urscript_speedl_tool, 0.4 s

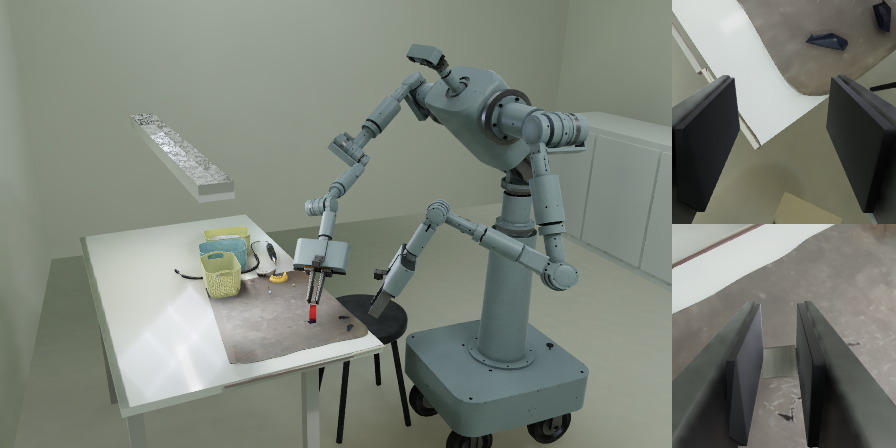R -64 781 1528, -17 66 -73, -98 -1 21, 16. L 108 768 1449, -47 88 8, 17 0 99, 46. Camera 866, 0 34 94, 100 0 0

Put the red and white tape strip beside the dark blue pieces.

speedl(in_tool([-0.088, -0.070, 0.056, 0.02, -0.12, -0.01]), a=5) # right
rq_move(228) # right
speedl(in_tool([0.000, 0.000, 0.000, 0.00, 0.00, 0.00]), a=5) # left
rq_move(124) # left
